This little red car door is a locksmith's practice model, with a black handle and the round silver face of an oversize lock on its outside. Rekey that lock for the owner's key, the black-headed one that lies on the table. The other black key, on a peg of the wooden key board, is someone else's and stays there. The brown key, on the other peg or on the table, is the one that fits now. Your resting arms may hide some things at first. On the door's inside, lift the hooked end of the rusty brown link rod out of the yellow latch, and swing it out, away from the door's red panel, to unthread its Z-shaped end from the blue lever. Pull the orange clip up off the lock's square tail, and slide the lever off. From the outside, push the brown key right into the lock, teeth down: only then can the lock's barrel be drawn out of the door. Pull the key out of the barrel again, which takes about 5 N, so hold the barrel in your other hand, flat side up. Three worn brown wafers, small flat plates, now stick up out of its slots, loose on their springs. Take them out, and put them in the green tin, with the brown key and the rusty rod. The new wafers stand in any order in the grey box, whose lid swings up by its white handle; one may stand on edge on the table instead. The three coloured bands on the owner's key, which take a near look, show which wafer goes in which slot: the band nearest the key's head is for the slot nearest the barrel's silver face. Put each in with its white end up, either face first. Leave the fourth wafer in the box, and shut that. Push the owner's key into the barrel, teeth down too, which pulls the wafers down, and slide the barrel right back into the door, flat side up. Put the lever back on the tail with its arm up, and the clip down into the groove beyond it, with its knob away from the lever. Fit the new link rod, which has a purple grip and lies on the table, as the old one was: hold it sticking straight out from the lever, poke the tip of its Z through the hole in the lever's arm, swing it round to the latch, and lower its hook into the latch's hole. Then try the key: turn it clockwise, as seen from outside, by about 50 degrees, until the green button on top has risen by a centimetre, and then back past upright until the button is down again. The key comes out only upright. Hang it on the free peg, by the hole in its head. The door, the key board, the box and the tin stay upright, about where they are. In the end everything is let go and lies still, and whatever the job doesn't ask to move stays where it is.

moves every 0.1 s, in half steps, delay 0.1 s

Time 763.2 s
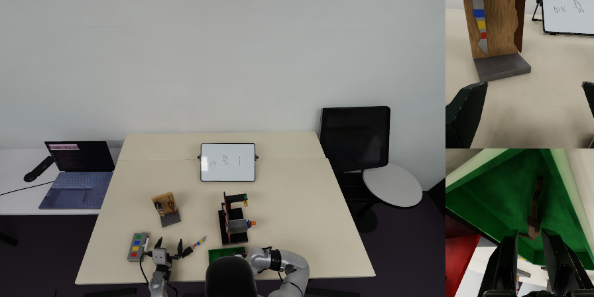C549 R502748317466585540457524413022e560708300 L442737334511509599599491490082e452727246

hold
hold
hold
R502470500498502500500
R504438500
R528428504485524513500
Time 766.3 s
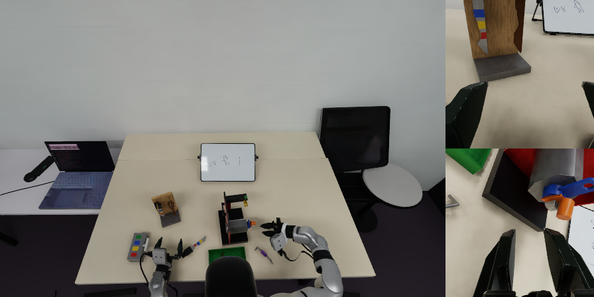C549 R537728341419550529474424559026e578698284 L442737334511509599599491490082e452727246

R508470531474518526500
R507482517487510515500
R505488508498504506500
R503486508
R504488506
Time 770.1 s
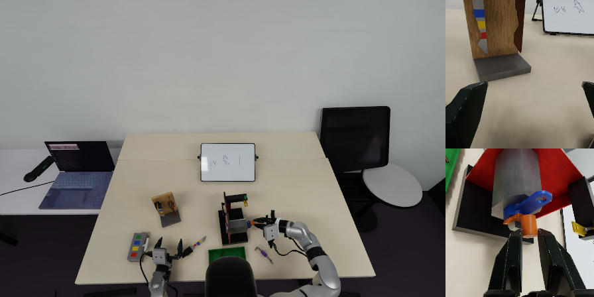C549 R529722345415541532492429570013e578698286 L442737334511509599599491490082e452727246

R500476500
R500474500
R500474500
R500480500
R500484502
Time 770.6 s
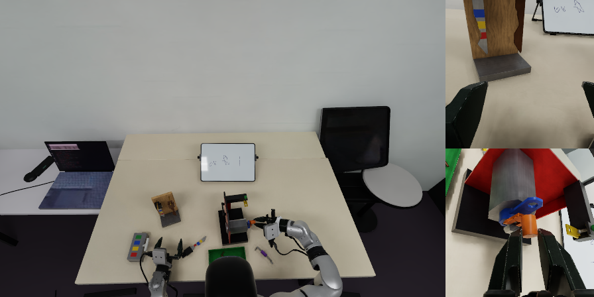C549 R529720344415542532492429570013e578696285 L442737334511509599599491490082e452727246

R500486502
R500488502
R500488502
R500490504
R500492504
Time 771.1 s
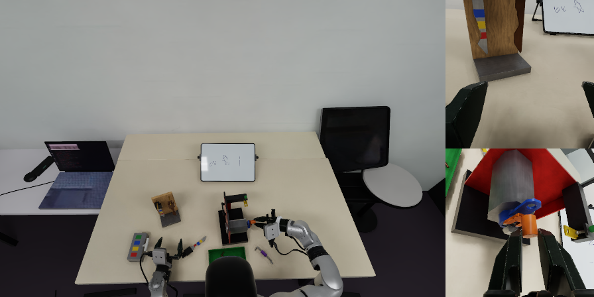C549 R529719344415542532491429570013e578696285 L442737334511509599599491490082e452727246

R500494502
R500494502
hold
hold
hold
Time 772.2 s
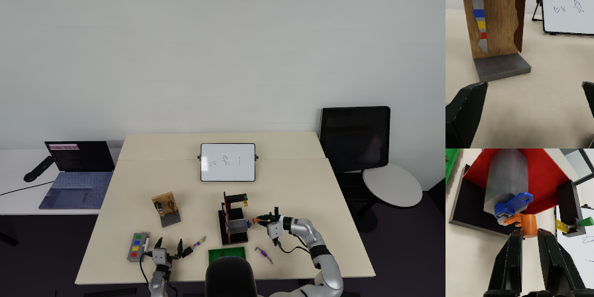C549 R533717345416544532487426566013e578695286 L442737334511509599599491490082e452727246

R538520505517492449490
R538524505517492449490
R538526503518492447490
R540534505522488437490
R546538507527486426490
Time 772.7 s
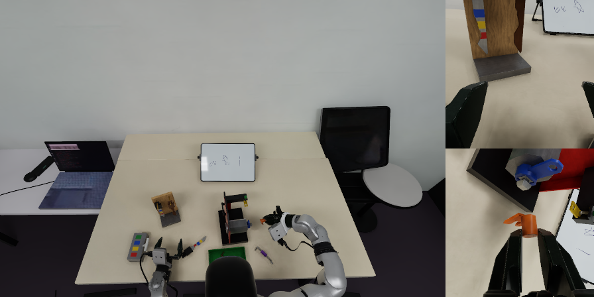C549 R540720346435567535455429554013e579690286 L442737334511509599599491490082e452727246

R549546509530484416490
R553550510532484410490
R549552511534486414490
R547552511532486418490
R542550509529488424490
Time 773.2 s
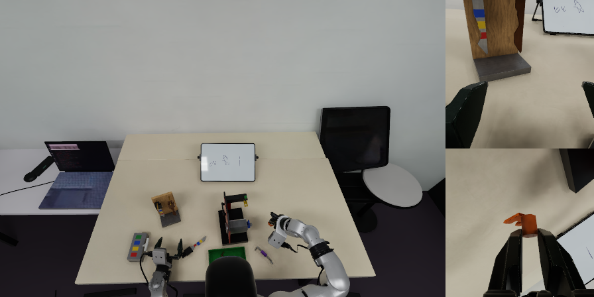C549 R549729347476585546415459532013e580688285 L442737334511509599599491490082e452727246

R537548511529488426490
R530548508527488432490
R526546508526488438490
R520550505517492457490
R514554505510496477490
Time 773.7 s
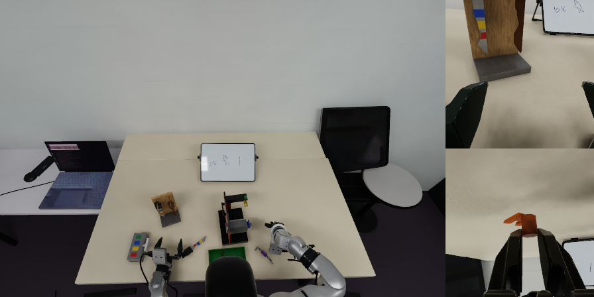C549 R554739348510579561402498518013e579694285 L442737334511509599599491490082e452727246

R508548503505500490490
R510540501503502492490
R506524500502500494514
R506514500500500496514
R504508498500500496511
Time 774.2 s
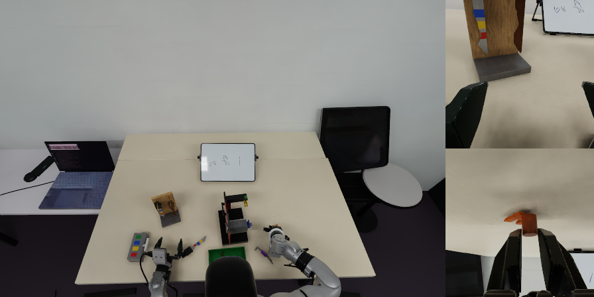C549 R555747348515576563402504518020e578699285 L442737334511509599599491490082e452727246

R504508498
R502506498
R502506498
R502506498
R502504498
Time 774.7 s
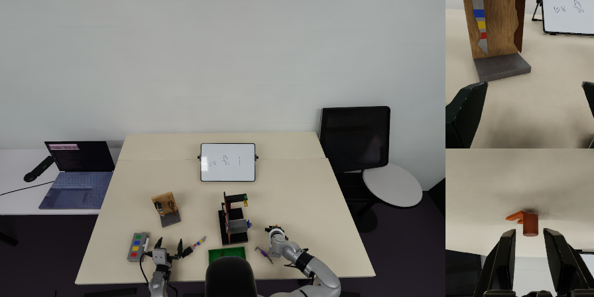C549 R555747348515576563402505518026e578699285 L442737334511509599599491490082e452727246

hold
hold
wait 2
R495478482
R490456463
R483442457493508510500
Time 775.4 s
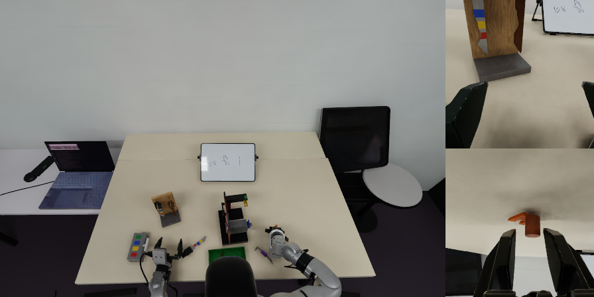C549 R556746346516576563402507517026e578698285 L442737334511509599599491490082e452727246

R476442462487518519500
R473458478472538534500
R473468490459554547500
R470478498452564557507
R470484496448566561507
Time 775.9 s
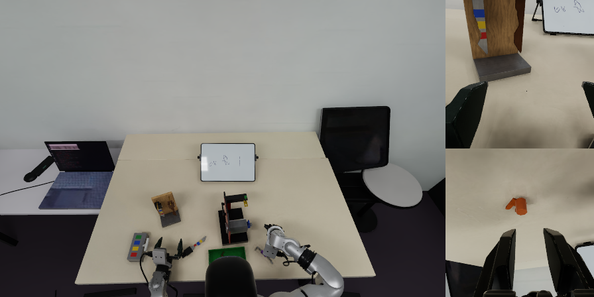C549 R551736342513587547409492540027e578694287 L442737334511509599599491490082e452727246

R466484500450564565507
R462482503449562567500e477486537
R460480505451558569505e480482533
R458482503449556571500
R454486501449552575500
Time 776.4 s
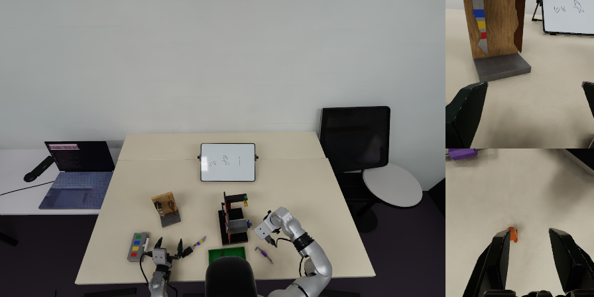C549 R544732343483598512445480581037e572694295 L442737334511509599599491490082e452727246

R449478507451548577500
R455472509457540571500
R461472509462532566500e481494521
R469474508468522556500e485484519
R474480504471516548500
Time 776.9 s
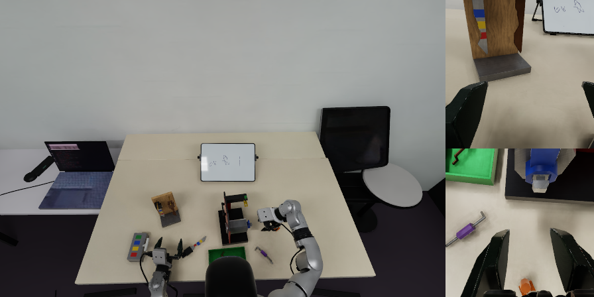C549 R535730344439579493481494598038e568696300 L442737334511509599599491490082e452727246

R482488503482510531500
R488492501491504517500
R492492501499500508500
R492490501
R494490502
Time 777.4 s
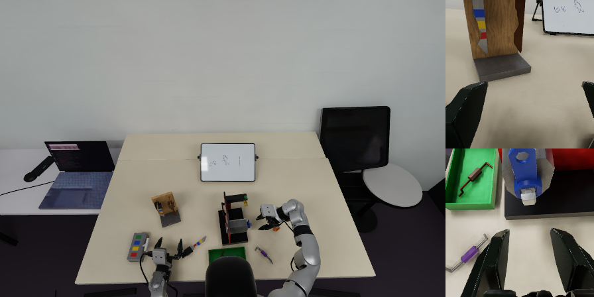C549 R533729345426567490489502599038e566694302 L442737334511509599599491490082e452727246

R494490502
R498492502
R500494502
hold
hold
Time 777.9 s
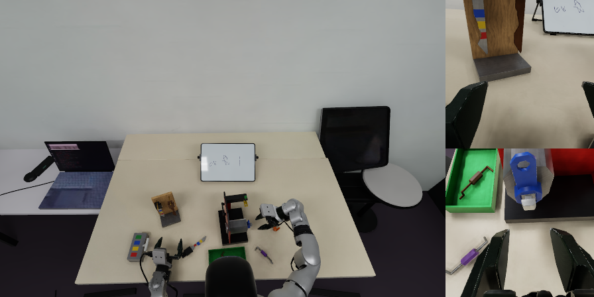C549 R532728345425566490488501599038e566694302 L442737334511509599599491490082e452727246

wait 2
R484500499504500500500
R468500496506498500500
R460500493
R460502491
R466502494
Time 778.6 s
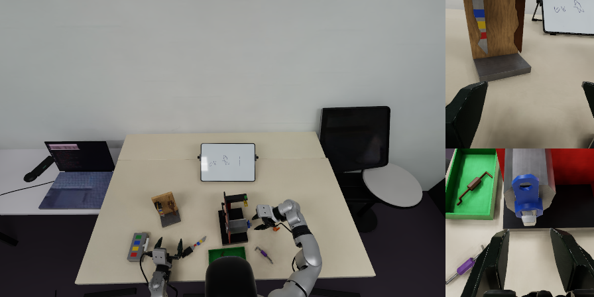C549 R528727344425566491487498599038e567694301 L442737334511509599599491490082e452727246

R466504492
R478504495e504492500
R486502495e504490500
R496502498500500500462
R496502498500500500462
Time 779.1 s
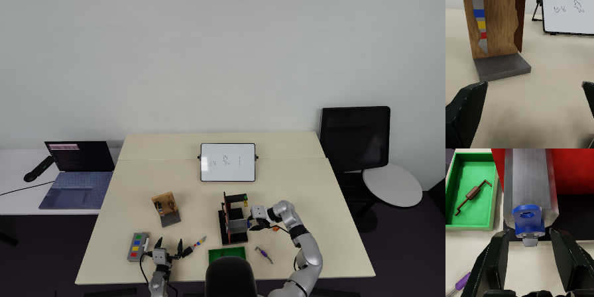C549 R523728344426566492487499599032e567693301 L442737334511509599599491490082e452727246

R498500498500500500475
R498500498500500500475
R498500500500500500475
hold
hold
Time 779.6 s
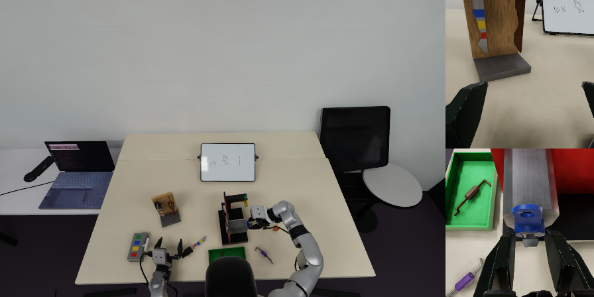C549 R523728344426567492488498599026e567693301 L442737334511509599599491490082e452727246

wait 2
R504500500
R510500501
R512500503
R516500503
R518500503
R516500503
R518500503
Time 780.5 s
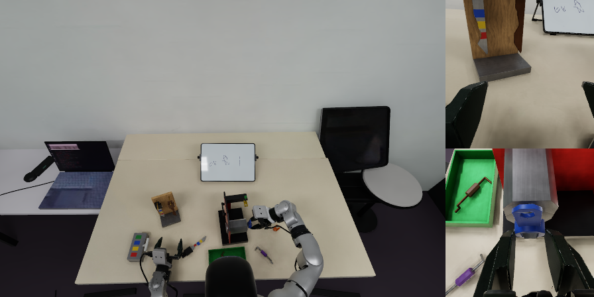C549 R525728344426566492488498599026e567693301 L442737334511509599599491490082e452727246

R520500503
R518500503
R520500503
R520500503e502486502
R518500503e502486502
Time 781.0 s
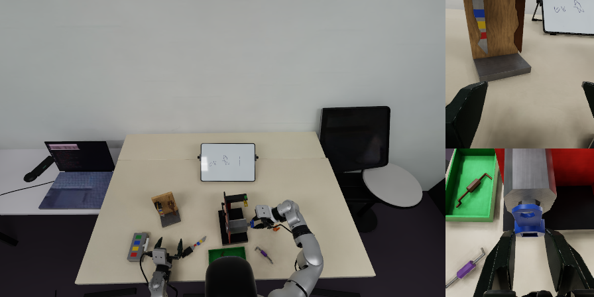C549 R528728344425566492487498599026e567692301 L442737334511509599599491490082e452727246

R514502501
R508504501
R506502502
R506500502
R504500502
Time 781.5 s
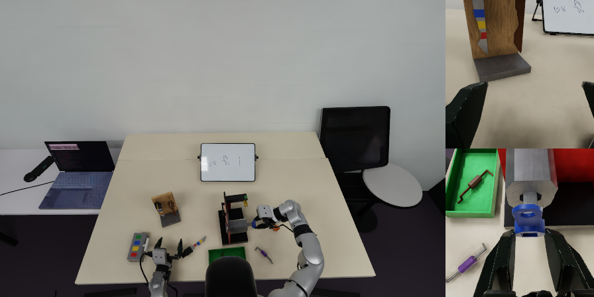C549 R530728344426566491487499599026e567691301 L442737334511509599599491490082e452727246

R504498500
hold
hold
hold
hold
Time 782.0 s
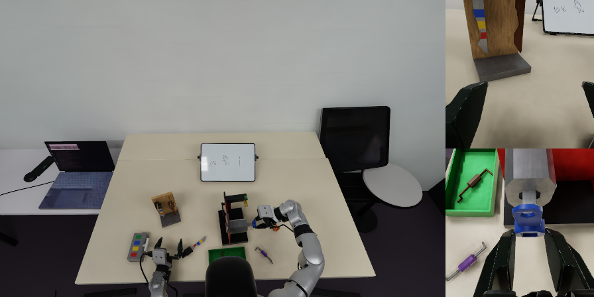C549 R530728344426567492488499599026e568691301 L442737334511509599599491490082e452727246

R512498503502498496490
R524496504503498490490
R534498506508496472490
R538506507511494459490
R542512505513492451490
R544516505511492449490
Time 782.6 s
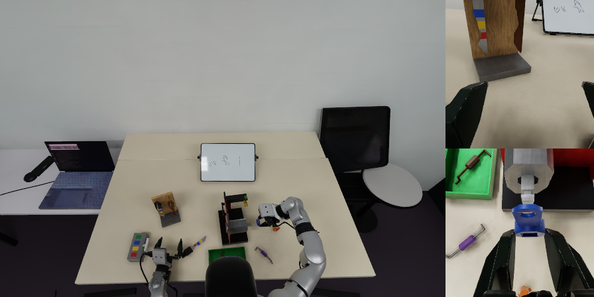C549 R535726346437578494484495599026e568687301 L442737334511509599599491490082e452727246

R554516506512494447490
R560518508514494445490
R584522510519492431490
R601526513521488419490e507470492
R619530514524488411490e507474490
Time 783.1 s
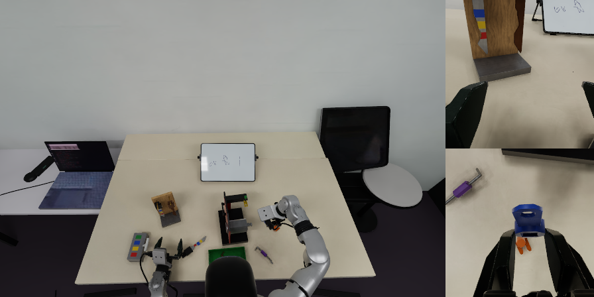C549 R547729347474597501474492596026e569682300 L442737334511509599599491490082e452727246

R630538511522488409490
R636546509522488407490
R635542515524486407490
R627542515524486413490
R617540514523486419490
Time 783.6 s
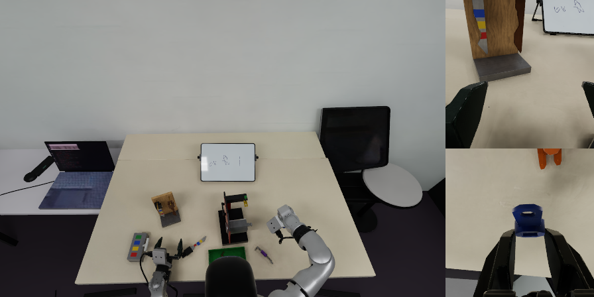C549 R573737349536592518460498592026e571681299 L442737334511509599599491490082e452727246

R575544513518490445490
R541550511512492467490
R519540509507498484490
R516530507505500490490
R512512507504500494514
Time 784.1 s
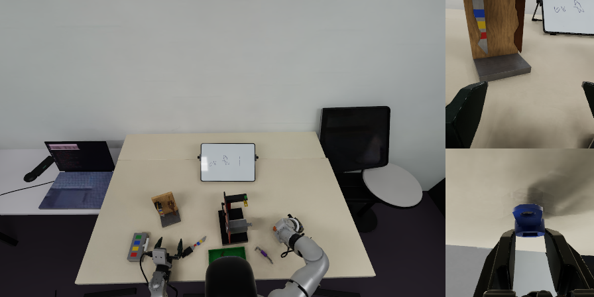C549 R584748350559576527455503589026e569688300 L442737334511509599599491490082e452727246

R510506503502500494513
R508500501502498496512
R508500501
R506500500
R508500501
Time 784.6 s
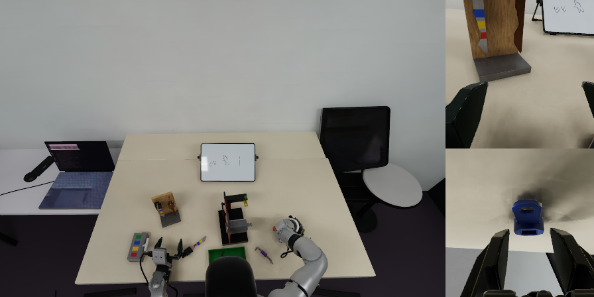C549 R585749350559576528455501589038e569690300 L442737334511509599599491490082e452727246

R506500500
R504500500
hold
hold
hold
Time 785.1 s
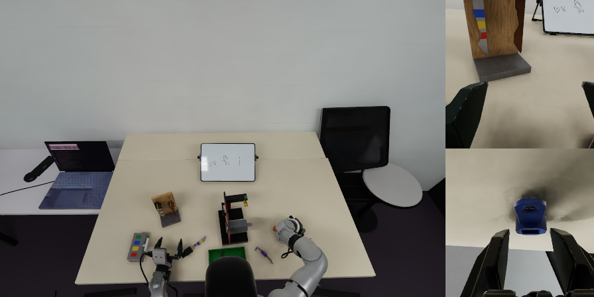C549 R586749350560574529455502589038e569689300 L442737334511509599599491490082e451727247

R482480493 L507492511499516520495
R467460486 L515486519497534540495
R457450481 L520480527496550562490
R459454479 L520482529495554568493
R473472486 L518478529495556574489
R484486493 L514480527497554574492
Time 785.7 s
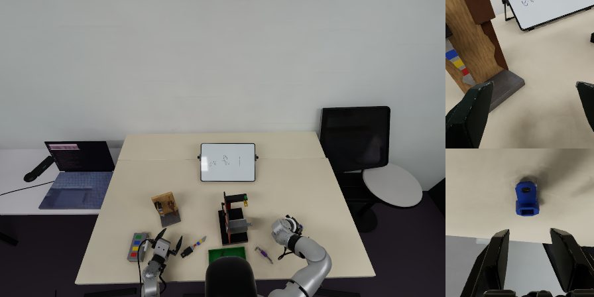C549 R579741348560574529454502589038e570685299 L445732339535519592588526461070e441722253

R496496498 L510480525499554576489
R498496500 L506478524499552576493
R498496502 L500476524501550578489
R498496502 L496476524501550578492
L492476524503548578488
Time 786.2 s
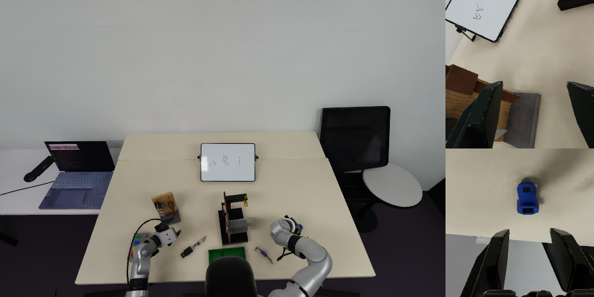C549 R578741347560574529454502589038e570685299 L449726345552545573538565434054e430711267

L490476523503546580492
L487476521500544582490
L483476521500544584494
L479476521500540584500
L475476520500538584500
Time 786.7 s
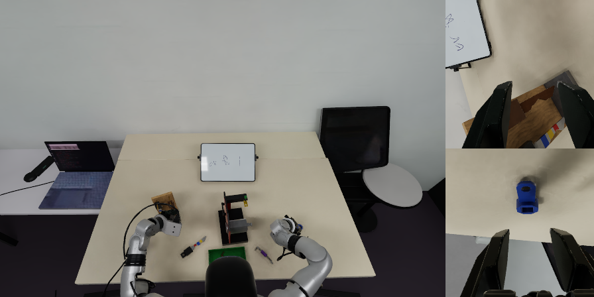C549 R578740347560574529454502589038e570685299 L449719351540572557469569435039e428698282

L470474522500536586500
L468472522498536588500
L470474522496534586500
L470474522494530584500
L473480518493522570500
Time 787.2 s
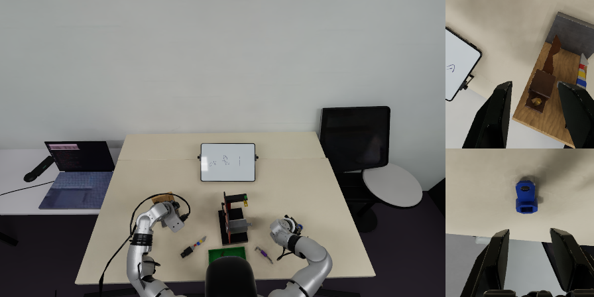C549 R578740347560574530454502589038e570685299 L446713356504586550417531454039e433687294

L475482514494516558500
Re496492506 L481488509498508534500
Re496492506 L488488505501502514500e504480502
R502506494 L494488504e498486498
R500508494 L498486506
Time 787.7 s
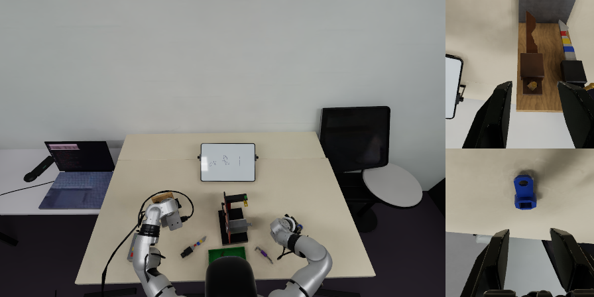C549 R578739347560574529455502589038e570683299 L442712358482586547407501463039e438683298

L504486506
L502484506
L500486506
L500490504
L500494502
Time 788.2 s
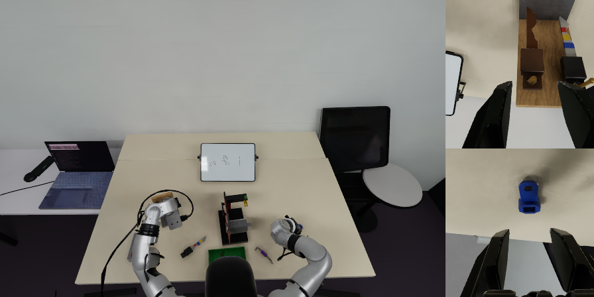C549 R579740347560574529455502589038e570684299 L442710358482586548407502462039e438681298

hold
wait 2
L497516508498500502500
L493532516496500502500
L489542519494502506500
L487544517494502506500
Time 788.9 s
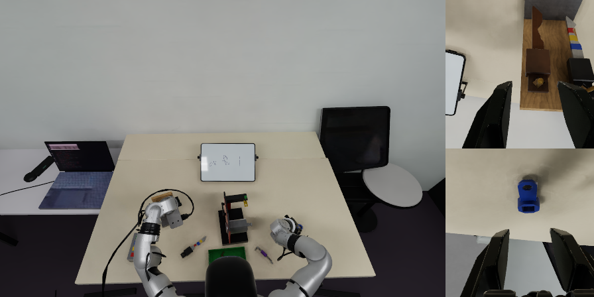C549 R578740347560574529455502589038e570683299 L443712360484586548407504463039e439682299

L487536513496500506500
L489528511
L491522509
L491520509
L492514505
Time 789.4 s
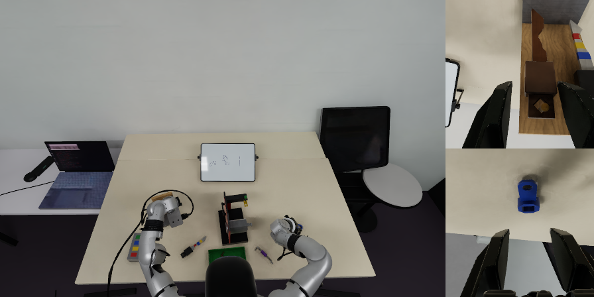C549 R578740347560574529455502589038e570683299 L441719363484587547407502463039e442682302

L494508502
L498504500
hold
L498504500
L500504500
hold
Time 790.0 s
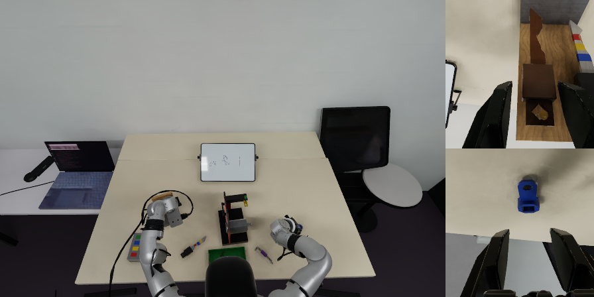C549 R578740347560574529455502589038e570683299 L440720364483587546407502463039e443682302

hold
hold
hold
L500500500500500500461
L500500500500500500461
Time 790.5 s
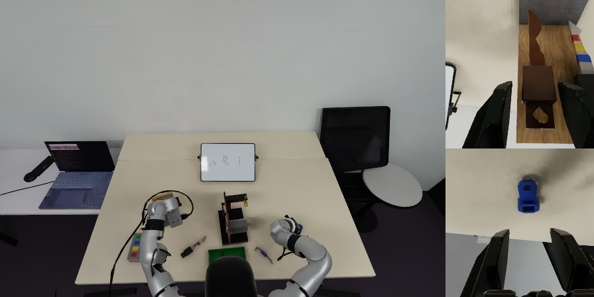C549 R578740347560574529455502589038e570683299 L440720364482587546407501463033e443682302

L500500500500500500474
L500500500500500500474
L500500500500500500474
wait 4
L500496498
L500494494
L503492490
L505494488
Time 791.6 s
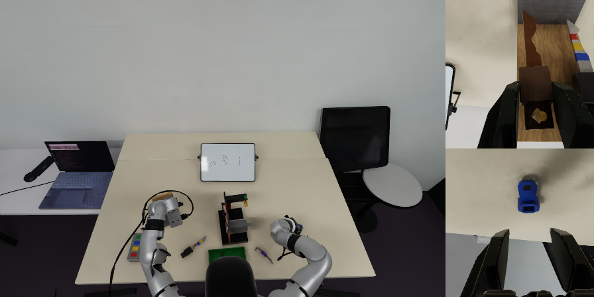C549 R578740347560574529455502589038e570683299 L440720363481587546407499463026e442682302

L505498486
L507498486
L505496484
L507496484
L505496484
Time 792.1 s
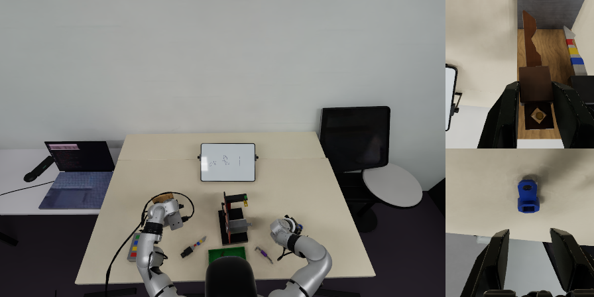C549 R578740347560574529455502589038e570683299 L441719361481587546407499463026e440684300

L507496484
L505496488
L502496494
hold
hold
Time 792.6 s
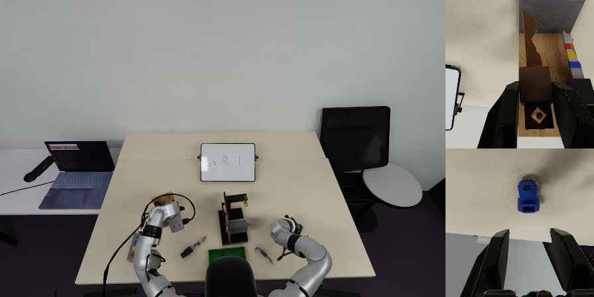C549 R578740347560574529455502589038e570683299 L443719358481587546407500464026e438685298

hold
hold
hold
hold
hold
hold
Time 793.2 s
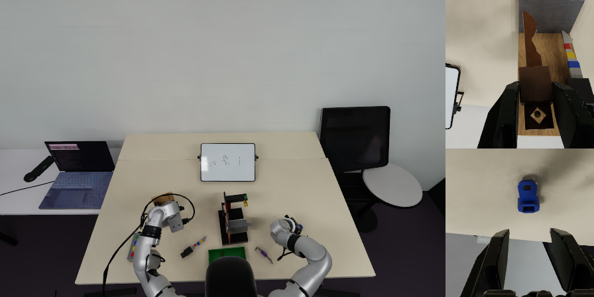C549 R578740347560574529455502589038e570683299 L442718358482587546407500463026e437686297

hold
L507498482
L512496465500500498490
L527496456508504476490
L541494457515508455490
L549496459523512429490
L561494464530514416490
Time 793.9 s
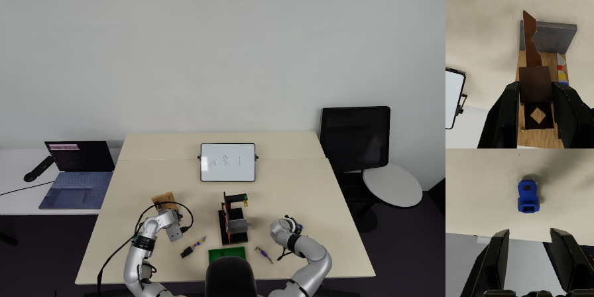C549 R578740347560574529455502589038e570683299 L444721349495588548408515463026e430689289

L562494470532514410490
L564490476534512408490
L561488480536512406490e488534435
L557490484536510408490e500546448
L557496486534510410490
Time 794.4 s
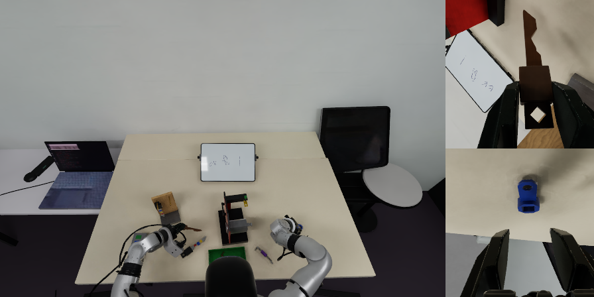C549 R578740347560574529455502589038e570683299 L457725341552561560437574478026e424697272

L555502486530510412490
L545506487525508426490
L541510487520508435490
L541512493511504461490
L544518495503504480490
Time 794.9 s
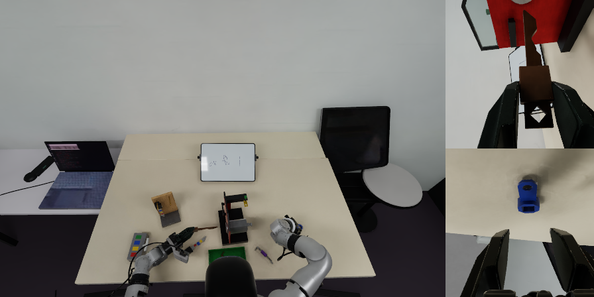C549 R578740347560574529455502589038e570683299 L468725339577509563489599499026e429711269

L530508498501502492490
L518504495
L508500497
L508500497
L506502496
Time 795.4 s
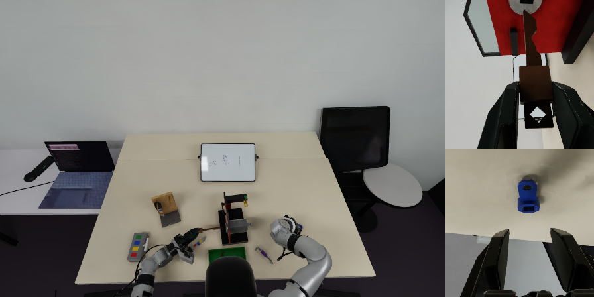C549 R578740347560574529455502589038e570683299 L472727339578504563494600500026e432714269

L506502496
L504500496
L504500496
L502500498
hold
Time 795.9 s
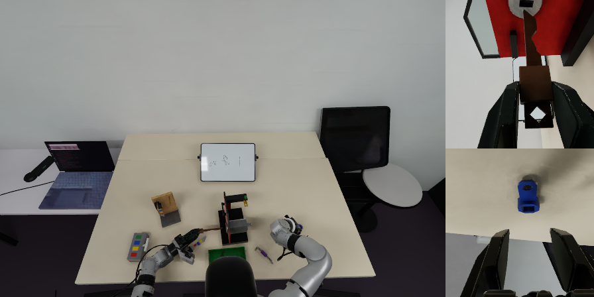C549 R578740347560574529455502589038e570683299 L473727338578504562495600500026e432714269

hold
hold
L504502502502500498490
L510506503
L510508503504500500490
L510506503
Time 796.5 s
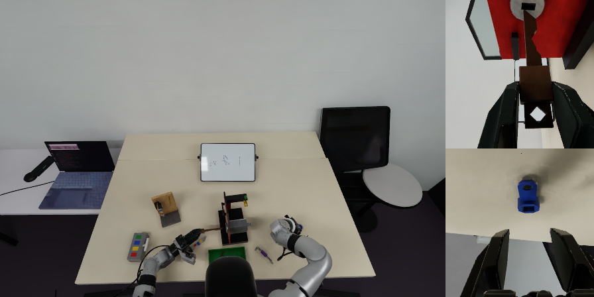C549 R578740347560574529455502589038e570683299 L474727338578502562497600501026e433715269

L514504503
L514502503
L516500501
L516500503
L516498503
